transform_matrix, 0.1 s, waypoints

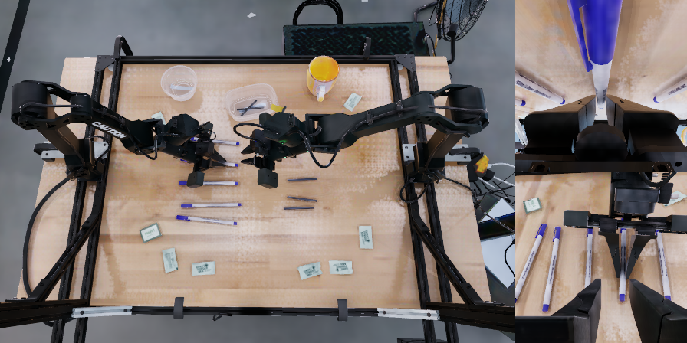R 6 21 124, 1 79 -62, 100 -2 0, 20. L 26 93 17, -9 -76 -65, 99 -11 0, 8. Camera -309 -17 972, 31 1 -95, 1 -100 -1
right matrix: 0.014 1.000 0.015 0.006 0.618 -0.020 0.786 0.021 0.786 -0.002 -0.619 0.124; gripper: 0.020
left matrix: 0.070 0.994 -0.088 0.026 0.643 -0.112 -0.758 0.093 -0.763 -0.003 -0.647 0.017; gripper: 0.008

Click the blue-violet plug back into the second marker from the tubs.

right matrix: 0.019 1.000 0.017 0.005 0.620 -0.025 0.785 0.021 0.785 -0.004 -0.620 0.124; gripper: 0.021
left matrix: 0.070 0.994 -0.090 0.026 0.645 -0.113 -0.755 0.093 -0.761 -0.005 -0.649 0.011; gripper: 0.000
